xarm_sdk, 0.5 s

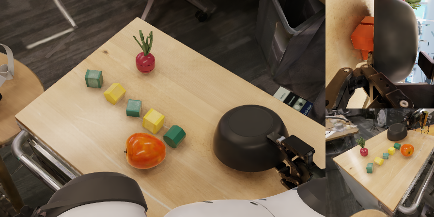R 639 -240 77, 32 90 -30, 8 29 95, 67. Camera 193 -304 793, 44 35 -83, 62 -78 0
arm.set_servo_cartesian([639.2, -239.7, 77.0, 107.7, 1.2, 160.7])
arm.set_gripper_position(650)

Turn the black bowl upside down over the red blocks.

arm.set_servo_cartesian([635.5, -236.0, 53.4, 115.9, -0.1, 160.0])
arm.set_gripper_position(823)
